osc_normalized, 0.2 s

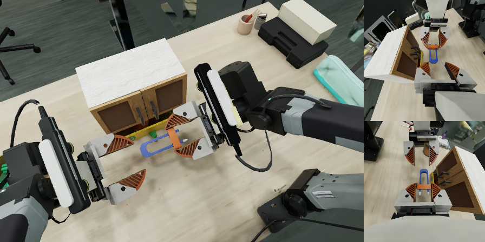R 268 -30 144, 22 85 -48, 94 -6 33, 53. L 265 85 146, 13 -88 -45, -94 3 -34, 61. Camera 66 58 659, 41 -21 -89, -46 -89 0

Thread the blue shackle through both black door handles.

[0.002, 0.002, 0.002, 0.002, 0.000, 0.000, 0.29, -0.005, -0.002, -0.002, -0.003, 0.003, 0.004, -0.13]
